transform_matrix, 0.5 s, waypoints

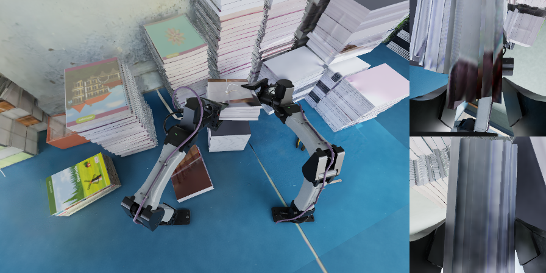R 544 -79 295, 70 66 -28, -32 -7 -94, 86. L 385 43 372, 74 -53 -41, 38 -17 91, 63. Camera -7 116 921, 45 1 -89, -2 -100 -2
right matrix: 0.642 -0.323 0.696 0.544 -0.748 -0.066 0.660 -0.079 -0.167 -0.944 -0.284 0.295; gripper: 0.086
left matrix: 0.553 0.375 0.744 0.385 0.830 -0.172 -0.530 0.043 -0.071 0.911 -0.407 0.372; gripper: 0.063

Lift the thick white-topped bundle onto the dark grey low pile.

right matrix: 0.642 -0.324 0.695 0.544 -0.749 -0.066 0.660 -0.080 -0.168 -0.944 -0.285 0.295; gripper: 0.041
left matrix: 0.552 0.377 0.744 0.385 0.831 -0.171 -0.530 0.043 -0.073 0.910 -0.408 0.372; gripper: 0.030
